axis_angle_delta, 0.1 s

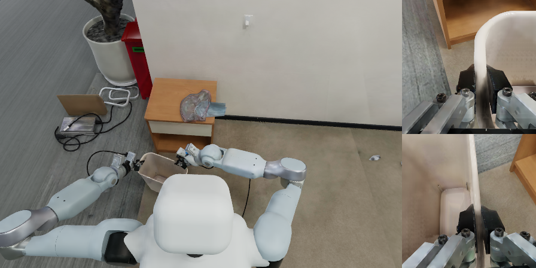R 463 137 324, 21 64 -74, 93 -36 -5, 7. L 473 324 323, 64 -30 -71, -36 -93 7, 11. Camera -99 -17 1483, 55 1 -84, 3 -100 0

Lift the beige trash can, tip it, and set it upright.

right position: 0.3 0.8 -2.9; rotation: 0.52 -0.81 0.27 0.2; gripper: 0.0
left position: 0.5 0.9 -2.9; rotation: -0.59 0.12 0.80 0.4; gripper: 0.0
